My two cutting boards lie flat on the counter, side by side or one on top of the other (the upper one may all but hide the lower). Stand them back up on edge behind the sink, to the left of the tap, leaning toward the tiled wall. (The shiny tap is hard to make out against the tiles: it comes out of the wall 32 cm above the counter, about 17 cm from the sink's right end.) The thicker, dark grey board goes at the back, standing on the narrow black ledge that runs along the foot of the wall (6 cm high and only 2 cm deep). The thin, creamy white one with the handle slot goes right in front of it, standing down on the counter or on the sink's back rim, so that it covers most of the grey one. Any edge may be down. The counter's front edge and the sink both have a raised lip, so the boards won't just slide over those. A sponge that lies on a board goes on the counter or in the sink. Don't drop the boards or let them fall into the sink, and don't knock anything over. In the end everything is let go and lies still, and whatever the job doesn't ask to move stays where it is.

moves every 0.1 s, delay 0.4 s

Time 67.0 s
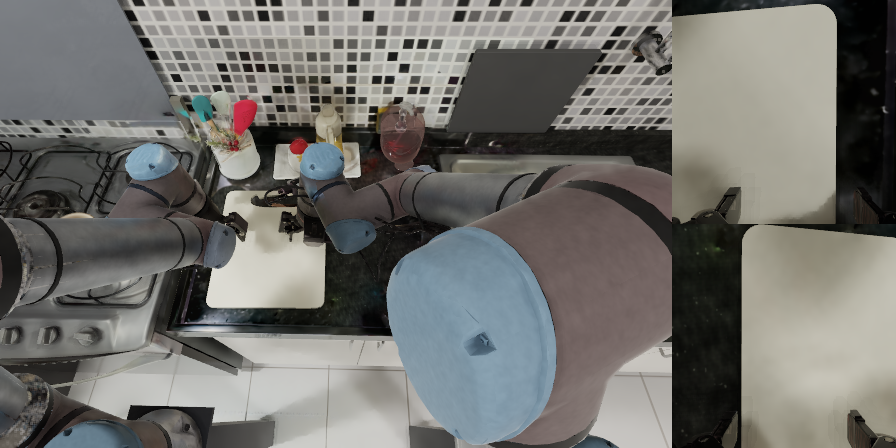C560 R478696350484599500401484501087 L426696350516599500401516501088

hold
hold
R501500500 L500501499
R501501500 L500502499
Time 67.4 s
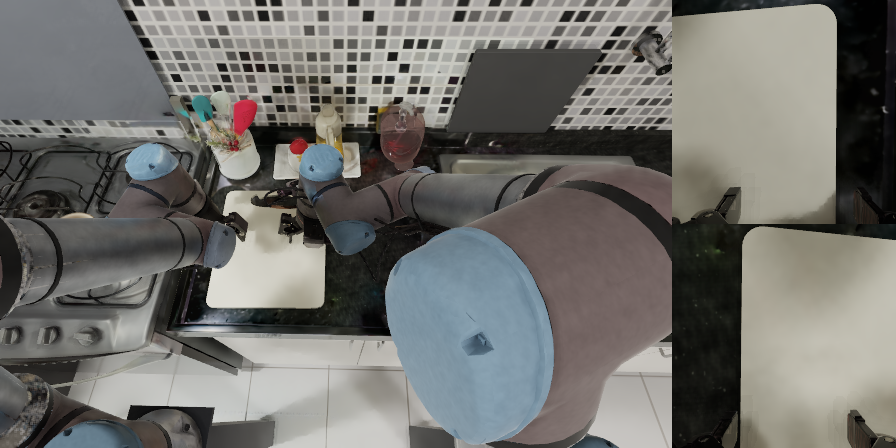C560 R477697349484599499401484500087 L426696350516599500401516501088

R501502499 L500503499
R501502499 L501504498
R501503499 L501505498
R502503499 L501505498
R502503499 L501505498
R502503499 L501505498
R502503499 L500506498
R502503499 L500506497
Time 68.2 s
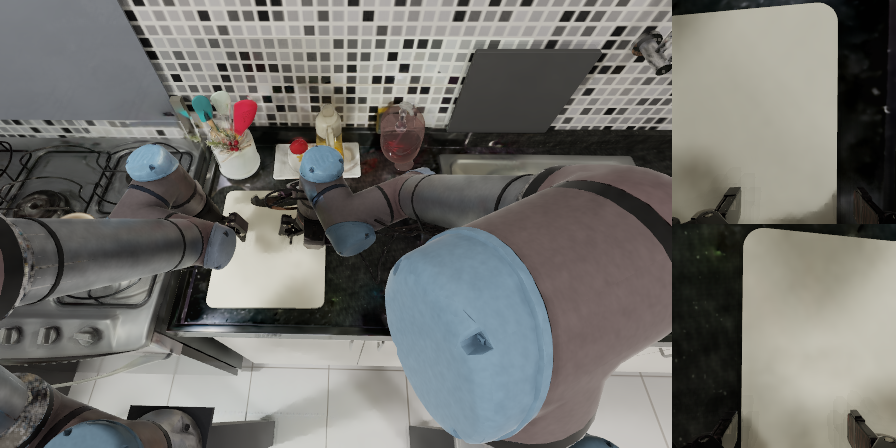C560 R478697349484599499401484500087 L427697350517599500401517501088

R502503499 L500506497
R501503499 L501506497
R501503499500501500500 L501505497
R501503499 L501505498
